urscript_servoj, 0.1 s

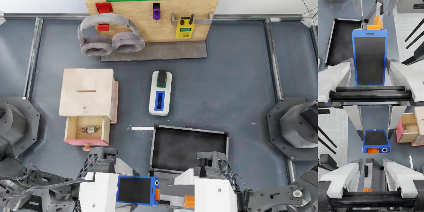R joints 35 -5 6 -38 52 53, -188 -37 318, 3 76 -65, 100 -4 0, 35. L joints -32 -6 13 35 45 -48, -179 42 276, -3 -74 -67, -100 3 0, 52. Camera -163 -9 792, 30 -1 -96, 0 -100 1
servoj([0.6134, -0.0819, 0.1055, -0.6639, 0.9049, 0.9332]) # right
rq_move(110) # right
servoj([-0.5661, -0.1066, 0.2298, 0.6178, 0.7833, -0.8409]) # left
rq_move(42) # left

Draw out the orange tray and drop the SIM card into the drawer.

servoj([0.6026, -0.0630, 0.0852, -0.6652, 0.8950, 0.9292]) # right
rq_move(109) # right
rq_move(106) # left
